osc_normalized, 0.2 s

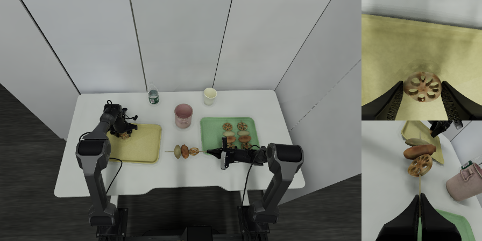R 293 -135 66, 31 86 -39, 80 -2 60, 1. L 404 299 40, -3 0 -100, 2 -100 0, 54. Camera -96 30 1034, 50 -2 -86, -2 -100 2

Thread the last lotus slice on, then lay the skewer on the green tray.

[0.000, 0.000, 0.000, 0.000, 0.000, 0.000, 1.00, -0.064, -0.099, 0.063, 0.005, -0.020, -0.223, -0.04]
